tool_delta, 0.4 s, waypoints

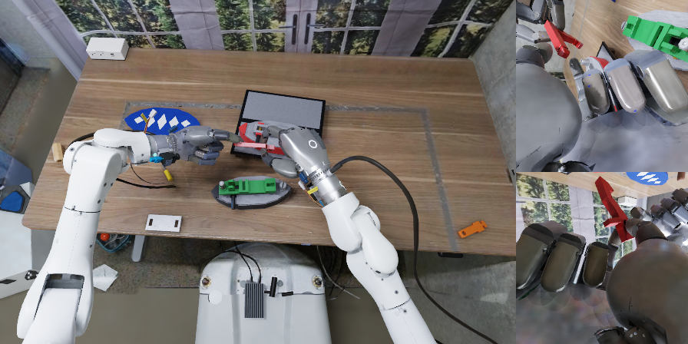R 1 631 364, -63 66 41, -16 41 -90, 7, tips -60 -155 223, -60 -171 223, -31 -144 132, -12 -150 119, 3 -158 114. L -59 634 379, 95 -6 -31, 18 91 37, 25, tips -66 147 221, -65 182 221, -29 146 128, -12 151 120, 5 160 111. Camera 855, -1 91 42, 100 2 0

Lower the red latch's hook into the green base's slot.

R500500500500500500493t500500500r500500500 L501498514502498500491t502503499i502496499r500500500
